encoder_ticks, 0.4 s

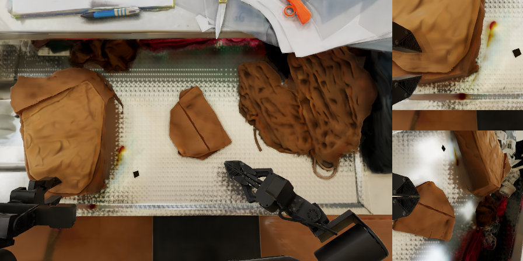R joints 33 -35 12 -154 -7 44 23, 280 -38 125, 51 68 -53, 80 -60 0, 0. L joints 59 37 49 -140 -31 1 -75, 219 433 98, 26 -1 -97, -96 5 -26, 36. Camera 222 52 962, 18 0 -98, 0 -100 0
2423,1651,2187,301,1969,2549,2306,0,2722,2474,2611,459,1697,2062,1196,36

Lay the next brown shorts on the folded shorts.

2423,1651,2187,301,1969,2549,2306,0,2712,2487,2582,477,1682,2066,1215,0
